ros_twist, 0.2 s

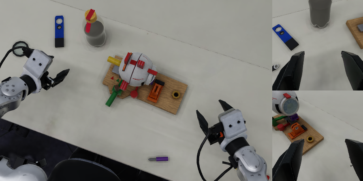R 300 -174 133, 67 64 -39, 69 -73 -1, 56. L 301 235 86, 77 -30 -57, -37 -93 -1, 52. Camera 84 -55 941, 24 8 -97, 31 -95 0

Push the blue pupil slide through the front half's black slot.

right_twist: {linear: {x: -0.025, y: -0.106, z: 0.022}, angular: {x: -0.12, y: 0.12, z: -0.16}}
right_gripper: {position: 0.057}
left_twist: {linear: {x: 0.052, y: 0.035, z: -0.039}, angular: {x: 0.01, y: 0.01, z: 0.62}}
left_gripper: {position: 0.046}
